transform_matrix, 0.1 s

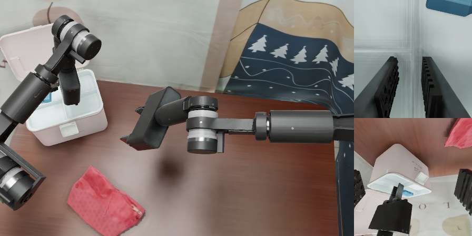R 462 112 216, 17 59 -79, -97 26 -1, 79. L 577 334 124, -9 20 -98, 90 44 1, 20. Camera 70 -43 1045, 46 5 -89, 11 -99 0
right matrix: -0.199 -0.966 0.166 0.462 -0.765 0.259 0.590 0.112 -0.612 -0.009 -0.791 0.216; gripper: 0.079
left matrix: -0.432 0.897 -0.092 0.577 0.875 0.441 0.201 0.334 0.221 0.006 -0.975 0.124; gripper: 0.020

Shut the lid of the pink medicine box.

right matrix: -0.200 -0.966 0.165 0.462 -0.765 0.259 0.590 0.112 -0.612 -0.009 -0.791 0.216; gripper: 0.080
left matrix: -0.435 0.896 -0.089 0.578 0.874 0.444 0.198 0.335 0.217 0.008 -0.976 0.124
